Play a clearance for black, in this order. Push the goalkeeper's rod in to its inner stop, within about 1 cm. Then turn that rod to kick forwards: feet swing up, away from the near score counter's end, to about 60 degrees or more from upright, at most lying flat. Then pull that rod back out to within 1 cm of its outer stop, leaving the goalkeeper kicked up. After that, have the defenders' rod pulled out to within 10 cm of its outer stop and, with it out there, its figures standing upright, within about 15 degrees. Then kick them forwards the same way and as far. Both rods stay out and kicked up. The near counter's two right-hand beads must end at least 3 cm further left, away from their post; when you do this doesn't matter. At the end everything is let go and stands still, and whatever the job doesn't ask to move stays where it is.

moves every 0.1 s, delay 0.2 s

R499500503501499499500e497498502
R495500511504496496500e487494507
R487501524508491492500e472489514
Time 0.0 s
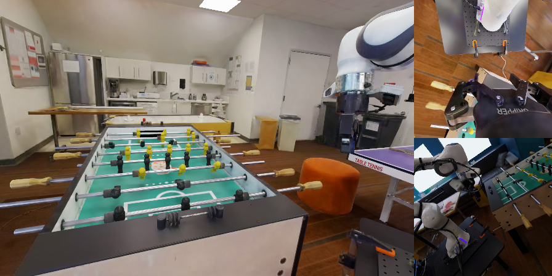C515 R602545381498597475432480430088e666443302

R475503537512485487500e454484525
R460506547514478484500e436481538
R440514550513471482500e421482551
R417525545511465484500e412487562
R395537533508460487500e408495572
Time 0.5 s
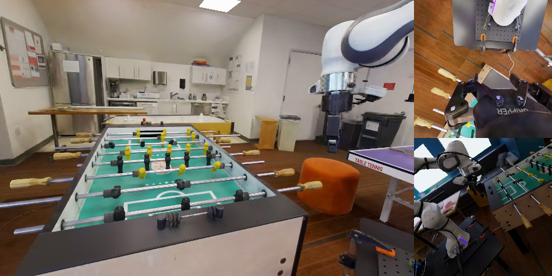C515 R594545389510599489442497419088e657440307

R376549516503457492500e410505578
R407538509500469495500e435508561
R400541494496469500500e441515561
R391539479494467505500e446521560
R376536460492464510500e449527561
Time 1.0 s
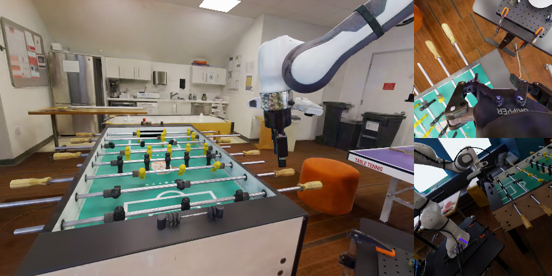C515 R558559394523597507485511402088e629439327

R407525467493474508500e464522548
R411519463492478510500e469524547
R418511464491480512500e475525544
R423506464491482513500e479524540
R441502472493486510500e484520532
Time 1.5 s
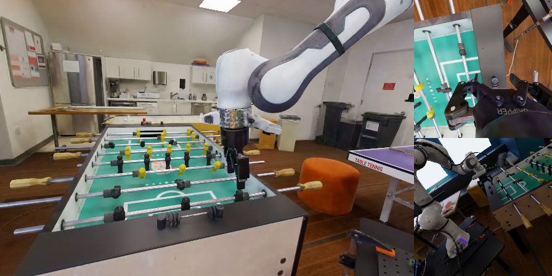C515 R522570378511599507520504402088e614445343

R464501487495492506500e490514523
R481499500497495503500
R490498506499497502500
R494498507
R495497505
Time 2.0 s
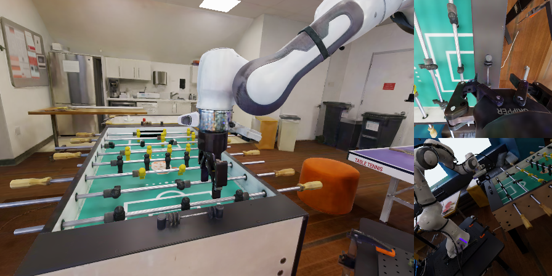C515 R505571368501600500532499405088e609450351

R496497504
R496497504
R496498504
R496498504
R496498504
R496498504
R496498504
R497498504
R498499503
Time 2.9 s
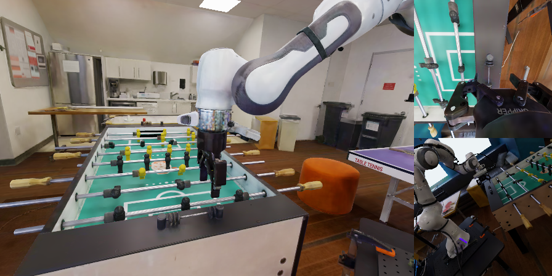C515 R505571369501600500533500406088e609451352

R499499502
hold
hold
hold
R504508501500500500480
R508516502500500500480
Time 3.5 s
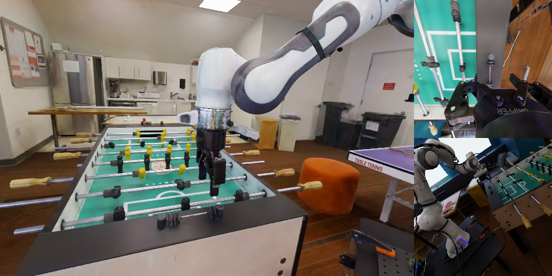C515 R504571370500600500534500406088e609451353

R511527503500500500483
R514535503500500500494
R513540502
R511540501
R507536500
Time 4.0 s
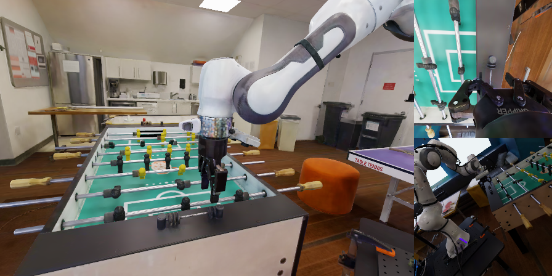C515 R506577371500600500535500406069e608453355

R504531499
R502523498501503500500
R502516497502503500500
R502509498502503499488
R502505498502502499488
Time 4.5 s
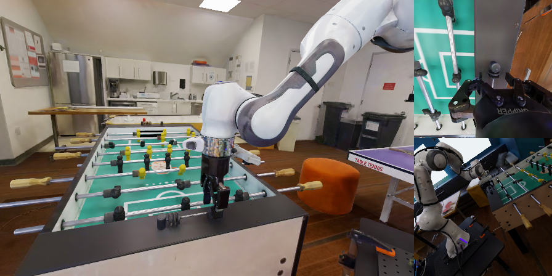C515 R508589371499600498536498407069e606457360

R502502499502502499490
R502502500502502499500
R502501500502502499500
R502501500502502499500
R502502500502502499500
R502502500502502499500
R502501500502502499500
R502501500502502499500
R502501500502502499462
R502501500502502499462
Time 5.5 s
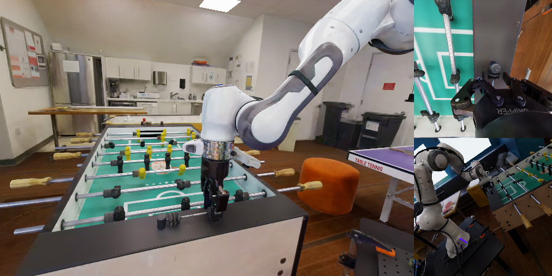C515 R508590371500600498536498407056e605458361

R502501500502502499465
R502501500502502500475
R502500499502502499484
R503500499501502499484
R504500499501501499484
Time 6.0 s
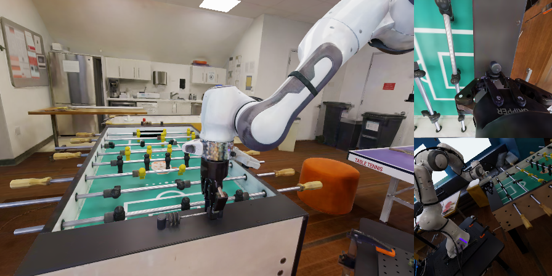C515 R507591371500600499535499406034e605458360

R504500499
R504500499
R504500499
R504500500
R504500500
R504500499
R500500498
R495500496
R486500493
R478500490
R472501488
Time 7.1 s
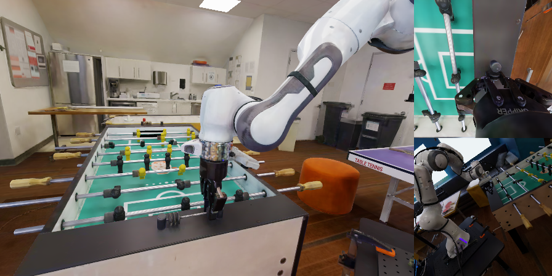C515 R507591371500600500535500406034e604458360

R469501487
R473501488
R478501490
R487501493
R488501494
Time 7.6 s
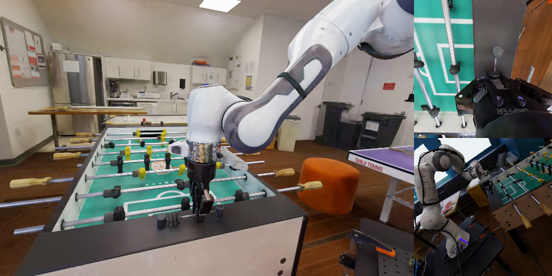C515 R498591368500600501534501406034e599461359

R488501494
R488501494
R488493494498501501535
R489485494498501501534
R493468496498500501534
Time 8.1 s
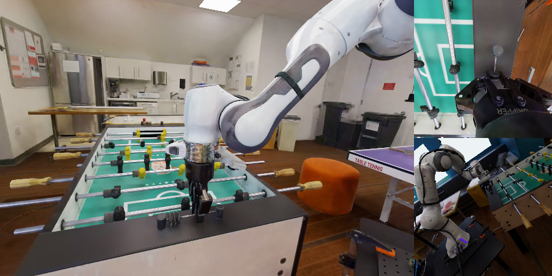C515 R498591368501600501534501406034e598462359

R503455501498500499524
R521453511496500496515
R534453520495499494505
R545463526495498493500
R549473528494498493500
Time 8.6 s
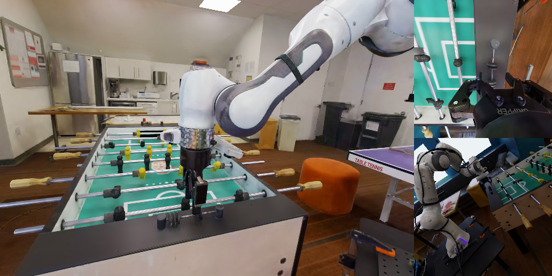C515 R495580367500600500533500406068e600459358

R553482526493497492500
R554488524493497492500
R554490523493497493500
R553491522493497493500
R554492522493497493500
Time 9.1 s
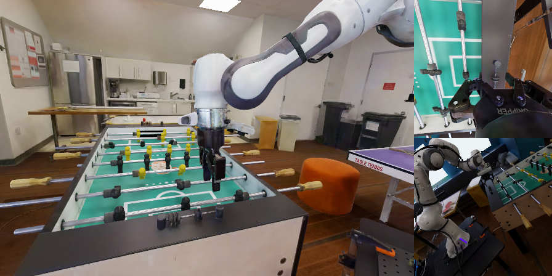C515 R509572379508600495533492406069e608454358

R553492522493497493500
R552493522493497493500
R552494522493497493500
R551495521493497494500
R551495522493497494500
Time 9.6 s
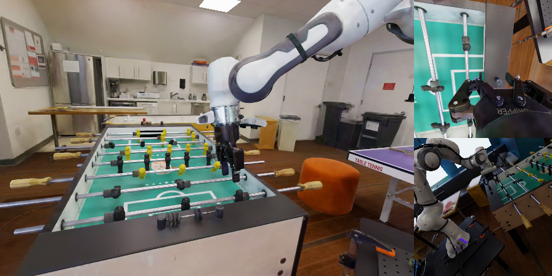C515 R524571390517598489534484407069e614453359

R551495522493498494500
R551495522493498494500
R550496523493498494500
R549496523493497495500
R547496524493497495500
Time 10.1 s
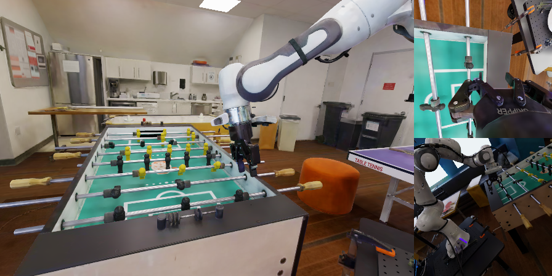C515 R540572400525595484533476409069e618453362

R547496525494497495500
R547496527494497495500
R546497527495497495500
R546499527494496495500
R545500527494496495500
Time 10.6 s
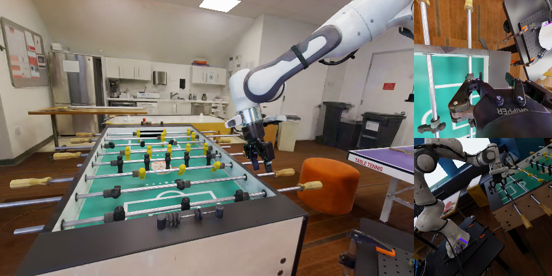C515 R555572410532593480532469410069e621453364

R544502527494497495500
R543504527494497495500
R543505527493497496500
R542506527493497496500
R542506527493497496500
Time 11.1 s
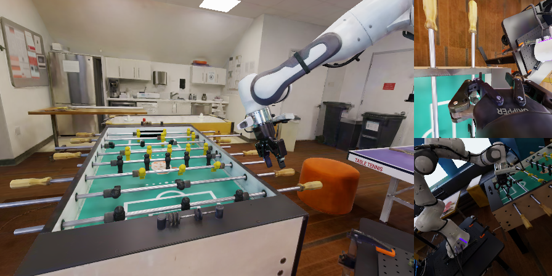C515 R571573421539589478531465412069e624454367

R543507527493497496500
R542507526494497497500
R542508526494497497500
R542508526494497497500
R542508526494498497500
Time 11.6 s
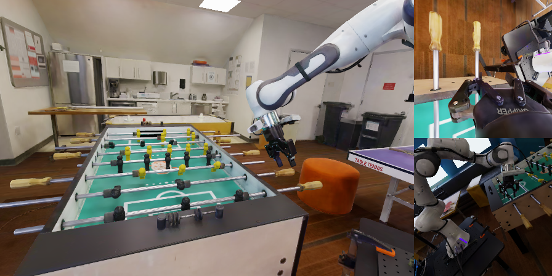C515 R586575431545586476530460413069e626457372

R542509525494498498500
R542511525494498498500
R542511524494498498500
R542513524494498498500
R542515523494498499500
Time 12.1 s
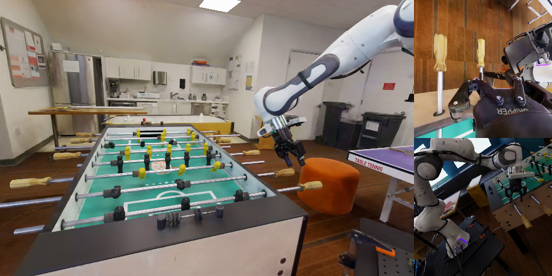C515 R600579442549583475529457414069e629461376

R541516522494497499500
R530512514495498500500
R526513512495498500500
R523513510496498501500
R523513510496498501500
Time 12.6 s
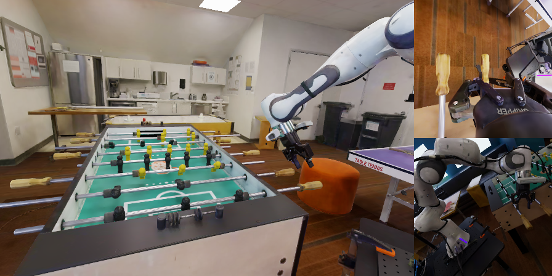C515 R614583450553581474528455415069e632465381

R520512508496498502500
R517513507496498502500
R514513505496498503500
R512513504497498503500
R512513504497498503500
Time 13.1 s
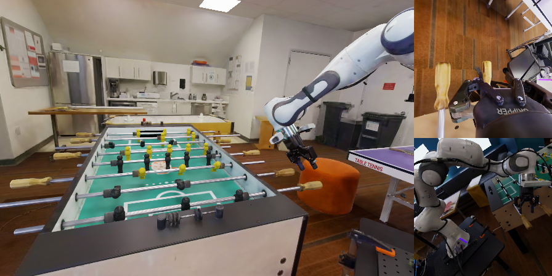C515 R620586453555579473527453416069e633468383

R512512504497498503500
R511512503497499503500
R511512503497499503500
R510511503497499503500
R508509502498498504500
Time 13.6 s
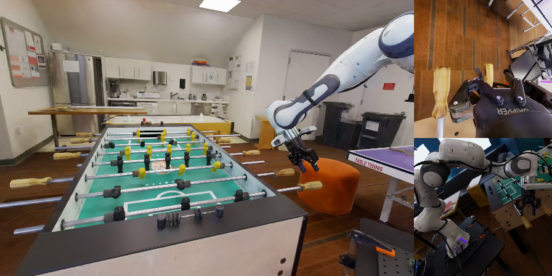C515 R623589454555579473527452416069e633469384

R506507502498498504500
R505505501497498504500
R505504500497498503500
R505504500497498503500
R505504499497499503500
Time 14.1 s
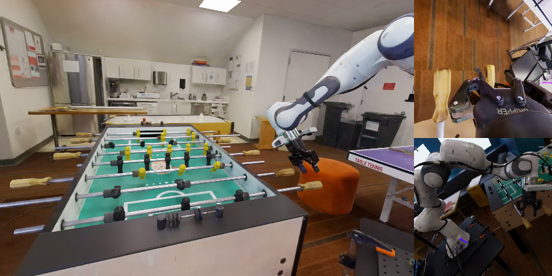C515 R624591455555579473527453416069e634470385

R505504499497499503500
R505504499497499503500
R505504499497499503500
R505504499497499503500
R504504499497499503500
R502504499498499503500
R498503499
R496502499
R495501499
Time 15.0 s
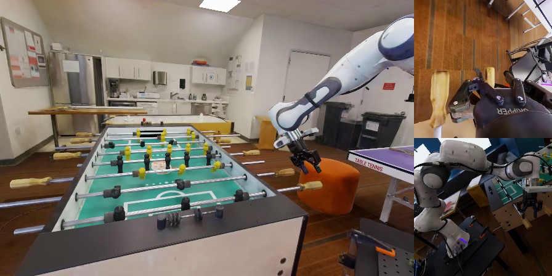C515 R627591455554579472529451418069e635470385

R495500498
R497500499
R498501499
hold
R499501499
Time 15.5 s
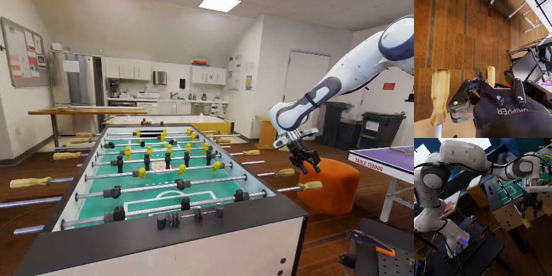C515 R626591455554580472530451418069e635471386

R498500499
R498500499
R498500499
R498500499
R499500499
R499501499
hold
R502509495
R505517492
R508526488
R512531484
R513530484
R513526485
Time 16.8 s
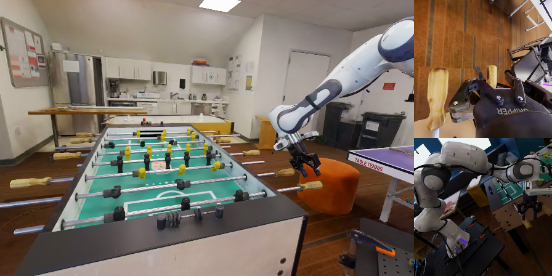C515 R626596454552580471531451418069e636472387

R510518488502501497500
R508512491503501497500
R506506494503500497488
R505502496503500497488
R505500497502500497490
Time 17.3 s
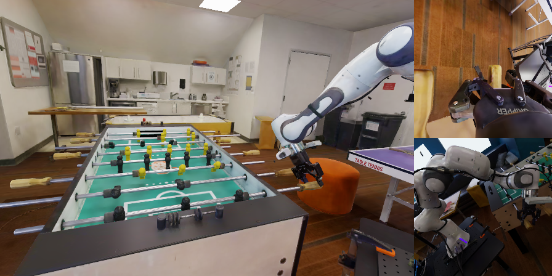C515 R628605450551580470531450419067e637474388

R505499497502501497500
R505499497502501497500
R505499497502501497500
R505499497502500497500
R505499497502500497500
R505499497502500498500
R504499498
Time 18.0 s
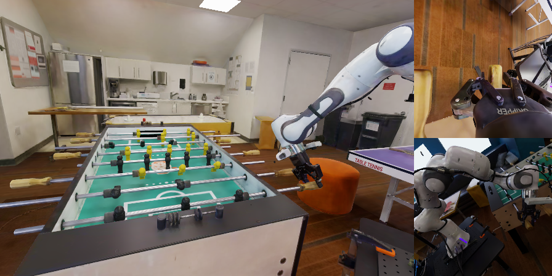C515 R629605450552580471531451419056e637474388

R504498498502500498462
R504498498502500498462
R504498498502500498465
R504498498502500498475
R503499499502500498481
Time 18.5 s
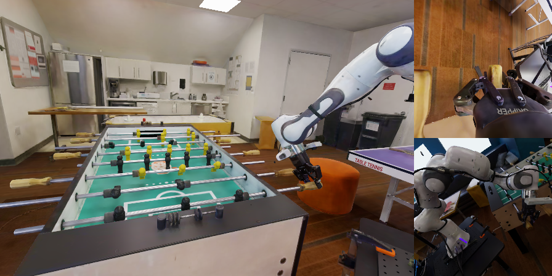C515 R629606449552580471530451419040e638474388

R503499499502500498481
R503499499502500498481
R503499499
R503499499
R503499499
R503499499
R502498499
R502498498
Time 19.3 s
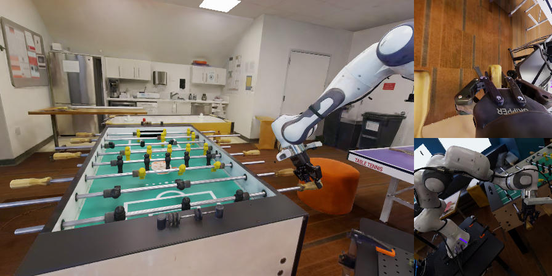C515 R629605449553580472530451418038e637474388

R492498495
R483499492
R469499486
R458499482
R454499481
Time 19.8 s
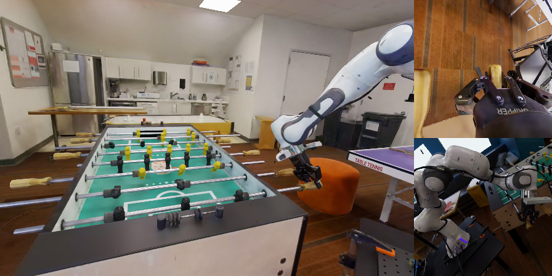C515 R628605449554580473530452417038e636473387

R452499480
R456499481497502502490
R461499483496502502490
R467499486496502502490
R473499488495502502490
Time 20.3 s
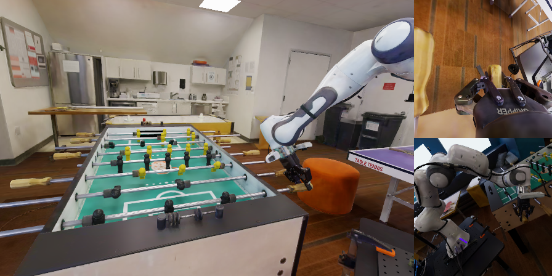C515 R614605444555580476530454417038e631473387

R476498489495502502490
R479498490495502502490
R480498490495502501490
R480498490494502501490
R480498490494502501490
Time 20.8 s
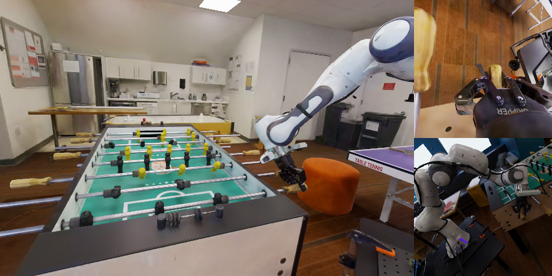C515 R608606442555580477530455416038e628473386

R480498490494502501490
R482498491494502501490
R485498492494502501490
R487498493494502501490
R489498493494502501490
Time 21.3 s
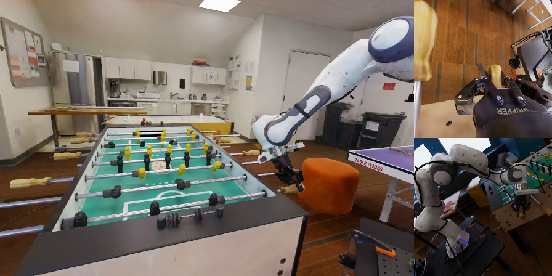C515 R604606441555581477530456416038e627473386

R490498494494502501490
R490498494494502501490
R490498494494502501490
R490498494494502501490
R490498494494502501490
R491498494494502501490
R491498494495502502490
R491498494497501502490
